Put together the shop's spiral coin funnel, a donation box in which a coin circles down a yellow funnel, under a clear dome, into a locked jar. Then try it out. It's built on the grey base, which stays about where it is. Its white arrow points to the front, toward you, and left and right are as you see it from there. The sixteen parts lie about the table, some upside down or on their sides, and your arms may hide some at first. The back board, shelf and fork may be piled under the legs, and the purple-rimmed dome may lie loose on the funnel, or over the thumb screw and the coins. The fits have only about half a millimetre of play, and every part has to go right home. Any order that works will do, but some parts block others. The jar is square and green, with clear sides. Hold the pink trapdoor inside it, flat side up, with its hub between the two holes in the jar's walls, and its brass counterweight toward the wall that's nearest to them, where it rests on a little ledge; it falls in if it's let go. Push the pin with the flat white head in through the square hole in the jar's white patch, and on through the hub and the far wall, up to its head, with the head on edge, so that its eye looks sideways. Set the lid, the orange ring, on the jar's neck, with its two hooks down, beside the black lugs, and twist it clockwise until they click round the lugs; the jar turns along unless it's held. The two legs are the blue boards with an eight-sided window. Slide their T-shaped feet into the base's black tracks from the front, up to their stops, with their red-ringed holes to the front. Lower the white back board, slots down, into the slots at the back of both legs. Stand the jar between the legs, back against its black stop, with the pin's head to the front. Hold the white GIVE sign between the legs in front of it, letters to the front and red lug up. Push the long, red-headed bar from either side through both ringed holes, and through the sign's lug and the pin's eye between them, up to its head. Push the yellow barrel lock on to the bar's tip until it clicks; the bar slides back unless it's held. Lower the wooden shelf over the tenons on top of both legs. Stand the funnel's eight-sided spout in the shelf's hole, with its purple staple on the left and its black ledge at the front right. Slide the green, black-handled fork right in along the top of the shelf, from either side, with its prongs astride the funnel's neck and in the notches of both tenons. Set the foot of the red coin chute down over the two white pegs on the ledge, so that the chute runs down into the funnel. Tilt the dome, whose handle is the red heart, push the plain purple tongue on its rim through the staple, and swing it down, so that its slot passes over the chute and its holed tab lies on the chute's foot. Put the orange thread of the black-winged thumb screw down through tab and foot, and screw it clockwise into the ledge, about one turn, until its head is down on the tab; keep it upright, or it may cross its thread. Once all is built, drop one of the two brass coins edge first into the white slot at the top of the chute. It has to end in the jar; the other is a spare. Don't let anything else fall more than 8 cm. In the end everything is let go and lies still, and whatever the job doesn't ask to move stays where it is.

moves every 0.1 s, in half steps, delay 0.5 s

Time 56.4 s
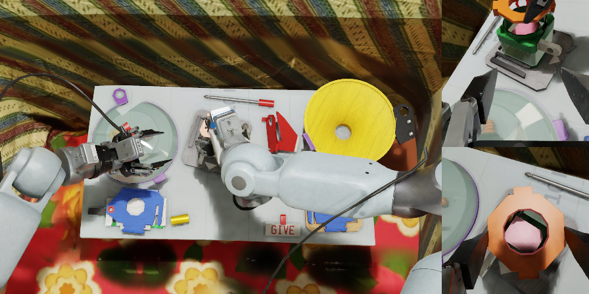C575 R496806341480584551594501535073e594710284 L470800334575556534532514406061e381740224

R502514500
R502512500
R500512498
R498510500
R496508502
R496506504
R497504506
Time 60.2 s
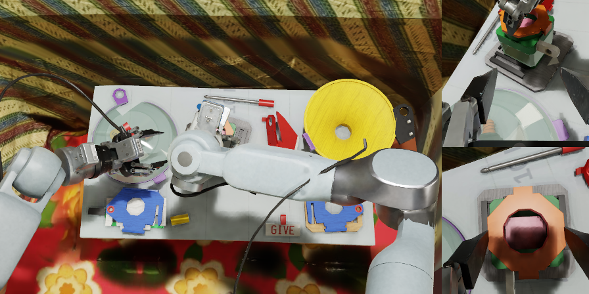C575 R495811341512590542595502470073e572719290 L470800334575556534532514406061e381740224

hold
hold
hold
hold
hold
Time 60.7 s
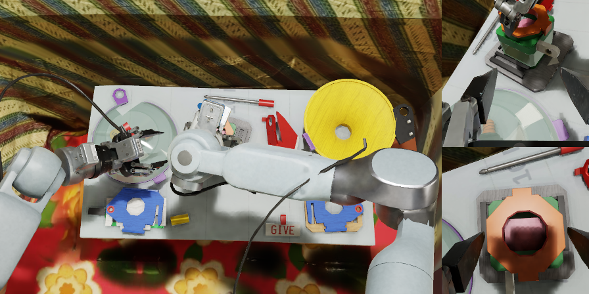C575 R495811342512590542595501470084e572719290 L470800334575556534532514406061e381740223

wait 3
R497474492 L498498460494486476500
R495450486 L494498422487474453500
R513458471507496509476 L491516408490480463500
R536482454510494517476e590476475 L489514433500486480500
R569514425510492521483e627484443 L489504447514492495500
R572520417515490527495 L490506441522498502500
R583530404515490527500 L490508437536504515500
R577530400513490529500 L486512437547508526500
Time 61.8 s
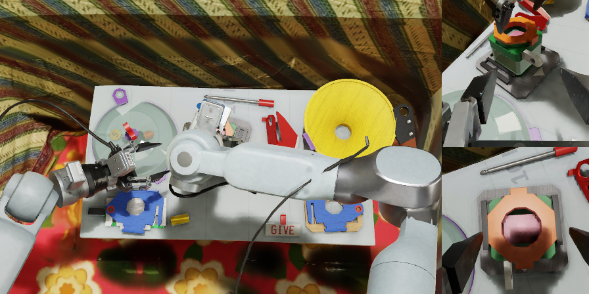C575 R495806340511589543595503470083e576717289 L469799325581542540543503410061e381740212

R577528402513492529500 L488508439554512535500
R583530406513492527500 L484510441558514543500
R550522437506496516500e557486404 L487506451554514541500
R521514472e518502460 L486508459546512538500
R490494501 L485506471540514538500
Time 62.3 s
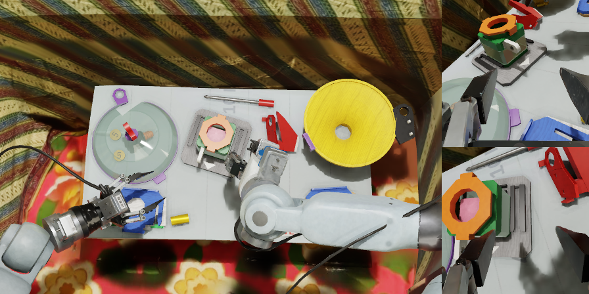C575 R513808325489582556594528478062e606714271 L465801311579534550544525414061e382734194

R496498500 L483508473538514541500e492470479
L480508482536516545500e481464490
L484514475533518547500
L483510486531518549500
L479512490529518551500
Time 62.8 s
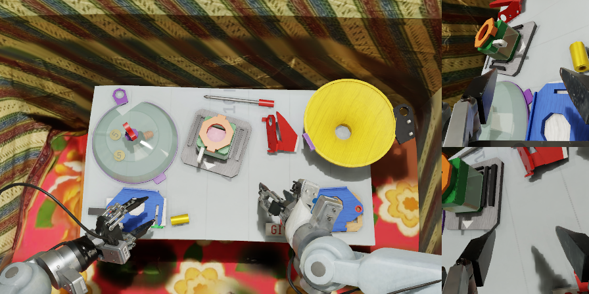C575 R525812311475575561589542484062e624710248 L462804298573537557514574434061e385728180

L478508498527518554500
L478512498526518556500
L478512502522518558500
L478514502518516559500
L479510508518516559500
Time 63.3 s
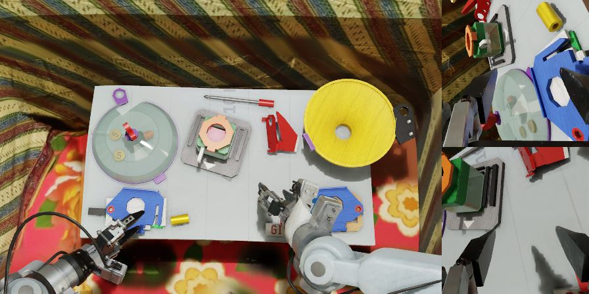C575 R525812311475575561589543484062e624710248 L456808293563549560468587462061e383722176

L481512508518516559500e483502528
L481512512518516559500e487512531
L483514510518516559500
L483514512518514559500
L481516510516514557500
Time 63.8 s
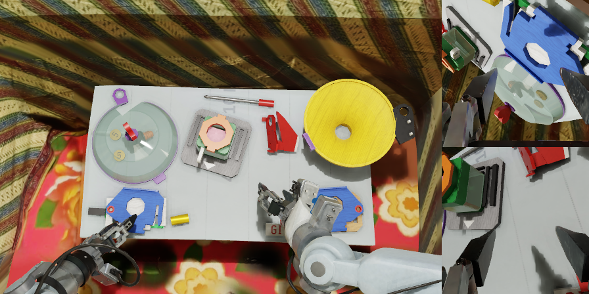C575 R525812311475575561589543484062e624710248 L448814293540566564422561487061e379718178

L492512503507508531500e504522518
L502506498501502508500e497506512
hold
hold
hold
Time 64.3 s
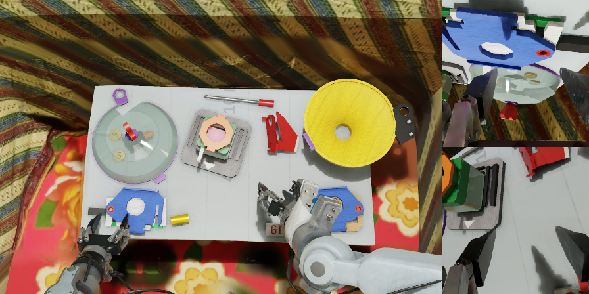C575 R525812311475575561589543484062e624711248 L441819296510569572401509506061e378722183

L503504506
L503506508
L501508508
L503510506
L503510508
L503508506
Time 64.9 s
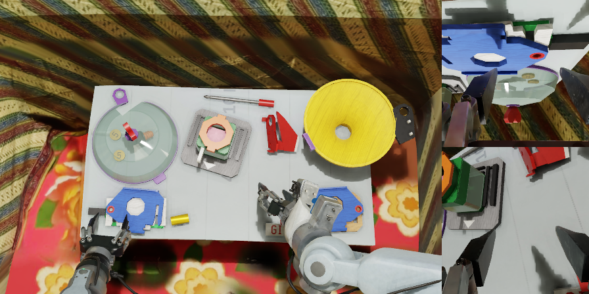C575 R525812311475575561589543484062e624711248 L440820296506569573400500508061e379725185

L503508508
L503510508
L503510508
L501510506500500498500
L503510506
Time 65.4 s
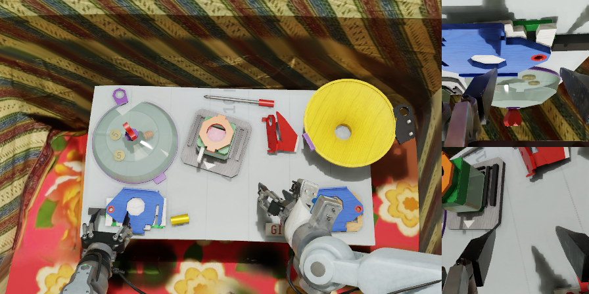C575 R525812311475575561589543484062e624711248 L440822298506568573400500508061e380727186

L501510506
L503508508
L503510508
L503510508
L503510506
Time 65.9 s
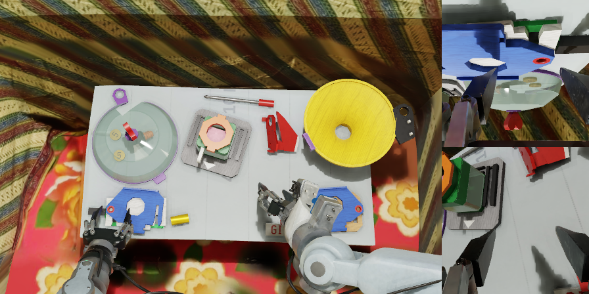C575 R525812311475575561589543484062e624711248 L441824300506568573400500508061e381729187

L503510506
L503510506
L502506504
hold
hold
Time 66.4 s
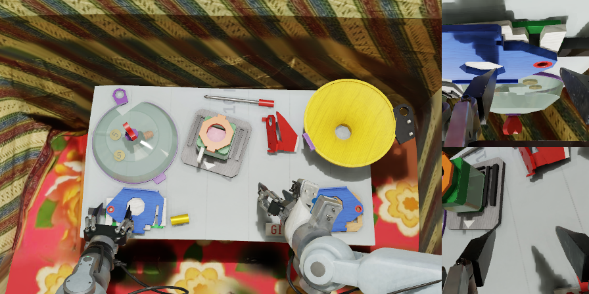C575 R525812311475575561589543484062e624711248 L441826303506568573400501508061e382731188

hold
hold
hold
hold
L500500500500500500468
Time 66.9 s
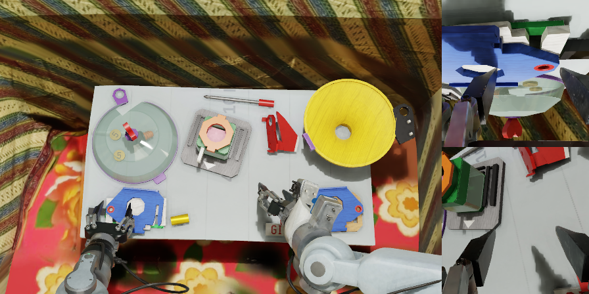C575 R525812311475575561589543484062e624711248 L441827304506568573400501508061e382732189

L500500500500500500468
L500500500500500500477
L500500500500500500485
L500500500500500500485
L500500500500500500485
L500474500
L500448500
L491442493493494493490
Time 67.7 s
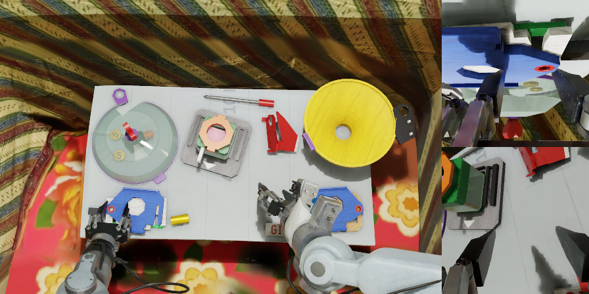C575 R525812311475575561589543484062e624711248 L441827304506568573400501508045e382732188

L484452481485488487490
L467470467472478481490
L456482456461468474490
L460486464459466472490e487478495
L473484474461468474490e495496507
L495486486459468474490
L512486501459466470490
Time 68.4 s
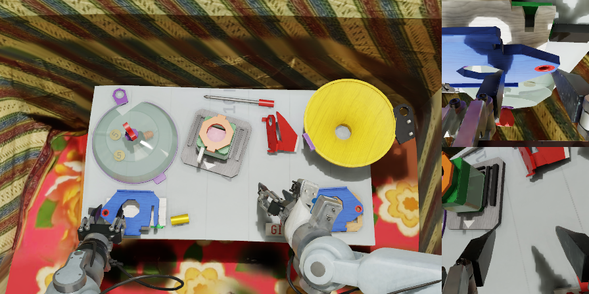C575 R525812311475575561589543484062e624711248 L439819299507576565400509500045e379726187

L534488517459464468490e511562571
L543492524455462470490e503556598
L555494531455464472490
L562496538457466472490
L571498549457466472490e515540617
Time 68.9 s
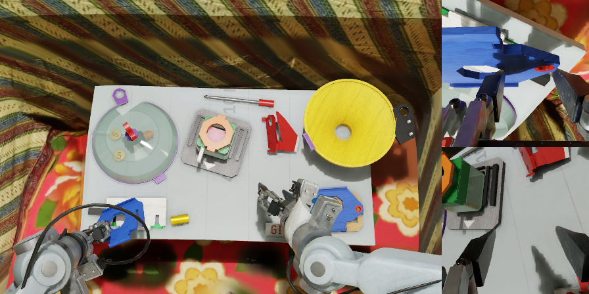C575 R525812311475575561589543484062e624711248 L435817289515594532411527463045e379727188

L574500557457466472490e514526621
L573502565459470476490
L585502570461470476490
L594500577459468474490e553526611
L594500581459468474490e549510614
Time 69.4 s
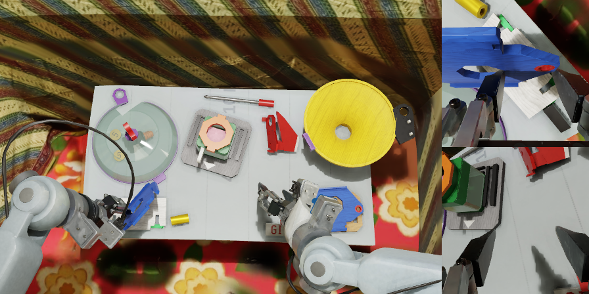C575 R525812311475575561589543484062e624711248 L450815294538593501438526426045e385743210

L545506552477482488490
L512506517492496497490
L496504500
hold
hold
